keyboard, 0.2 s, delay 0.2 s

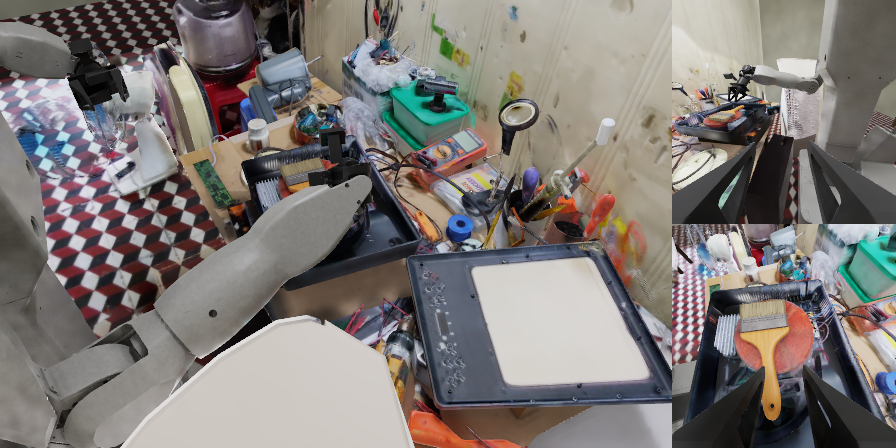R -7 662 692, -14 69 71, 98 0 19, 44. L -483 609 902, 55 -6 -83, -83 0 -55, 61. Camera 835, 0 74 67, 100 0 0

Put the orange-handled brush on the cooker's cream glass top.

R> a8 f4 w2 q3 z3
